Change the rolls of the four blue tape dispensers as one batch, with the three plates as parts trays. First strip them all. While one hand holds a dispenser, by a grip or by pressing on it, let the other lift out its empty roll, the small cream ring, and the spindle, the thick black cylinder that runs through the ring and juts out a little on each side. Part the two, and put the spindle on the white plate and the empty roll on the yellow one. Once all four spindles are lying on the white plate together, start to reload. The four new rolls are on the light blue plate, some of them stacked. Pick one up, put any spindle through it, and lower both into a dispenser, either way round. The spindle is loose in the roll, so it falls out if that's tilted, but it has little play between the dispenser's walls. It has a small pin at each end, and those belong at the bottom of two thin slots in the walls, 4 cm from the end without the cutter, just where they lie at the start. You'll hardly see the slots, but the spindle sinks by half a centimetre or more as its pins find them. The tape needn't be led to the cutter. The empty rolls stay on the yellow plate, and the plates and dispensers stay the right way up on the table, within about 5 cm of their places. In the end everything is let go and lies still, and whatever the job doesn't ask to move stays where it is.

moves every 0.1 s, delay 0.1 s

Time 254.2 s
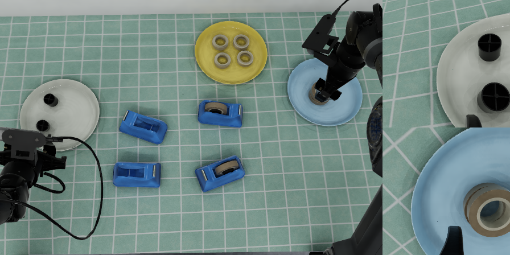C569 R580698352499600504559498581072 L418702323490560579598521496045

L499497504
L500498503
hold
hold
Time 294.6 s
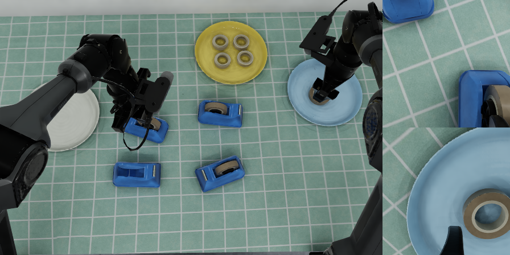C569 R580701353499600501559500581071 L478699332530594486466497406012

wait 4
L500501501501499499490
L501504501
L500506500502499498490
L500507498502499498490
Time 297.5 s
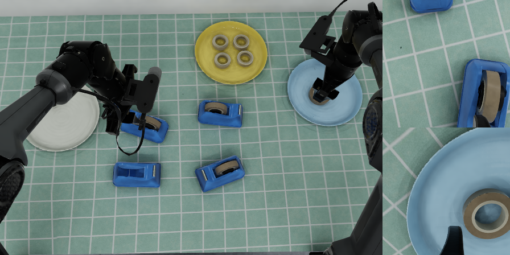C569 R580701353499600501559500581072 L473692332534594503485509402045

L478497505506476500500
L478498505506476500500
L478499505506476499500
L477500505506476499500
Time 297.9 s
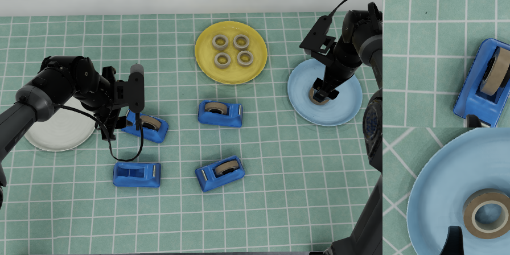C569 R580701353499600501559500581072 L467691332532593518511515402045

L477500505506476498500
L477501505506476498500
L477501505506476497500
L477501505506476496500
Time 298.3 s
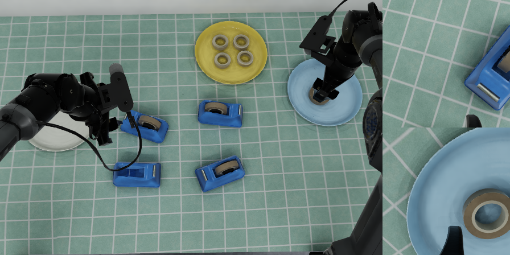C569 R580701353499600501559500581072 L460691332528591532537520409045

L477501506506476496500
L477501506506476496500
L477501506506477495500
L477501506507477494500
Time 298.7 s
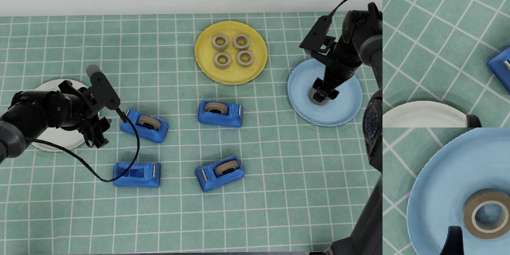C569 R580701353499600501559500581072 L453692333522587543561522424045

L477501506507477494500
L477501506507477493500
L477501506507477493500
L477502506508478492500
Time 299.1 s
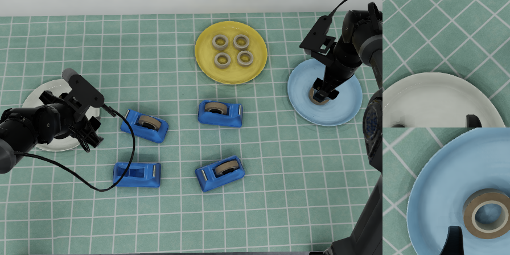C569 R580701353499600501559500581072 L445693333516583554580521444045

L477501506508478492500
L476501506508478492500
L477501506508477490500
L477501507508478490500
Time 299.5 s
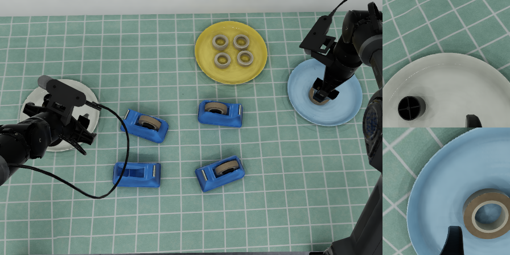C569 R580701353499600501559500581072 L438694334508577563593517467045

L477502507508479490500
L477502507508479490500
L477503507508479489500
L477504507508479488500
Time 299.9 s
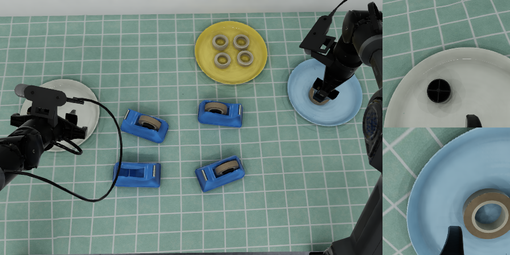C569 R580701353499600501559500581072 L430695335500571570599508492045

L477506506507480488500
L485504505505487492500
L488505506504489493500
L489506507504490494500
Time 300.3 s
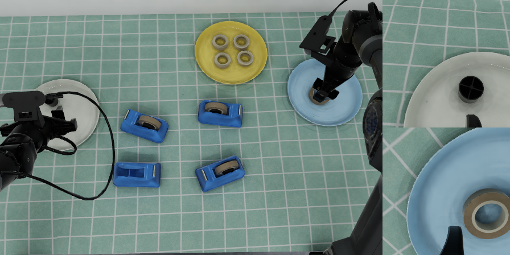C569 R580701353499600501559500581072 L424696337493567574599497512045

L488507507504490493500
L491506506503492495500
L495505507502496497500
L498505508
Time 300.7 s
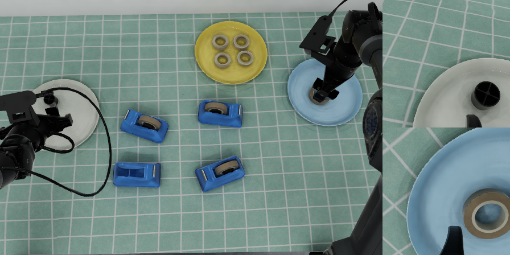C569 R580701353499600501559500581072 L421698338490565575598491520045

L499505509
L500504511
L500502513
L500500512
